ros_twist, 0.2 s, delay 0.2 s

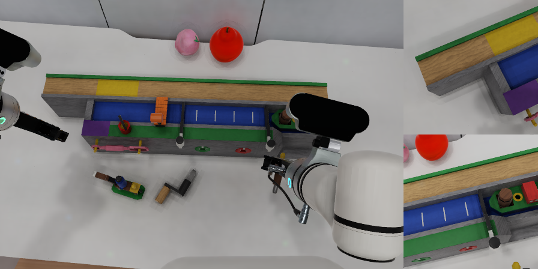R 311 -91 166, 41 4 -91, -13 -99 -10, 20. L 346 336 171, 21 -8 -98, -35 -94 0, 40. Camera 112 40 771, 38 2 -93, 6 -100 0

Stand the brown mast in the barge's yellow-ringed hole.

right_twist: {linear: {x: 0.145, y: -0.061, z: 0.002}, angular: {x: 0.02, y: -0.90, z: 0.39}}
right_gripper: {position: 0.009}
left_twist: {linear: {x: 0.000, y: 0.000, z: 0.000}, angular: {x: 0.00, y: 0.00, z: 0.00}}
left_gripper: {position: 0.040}
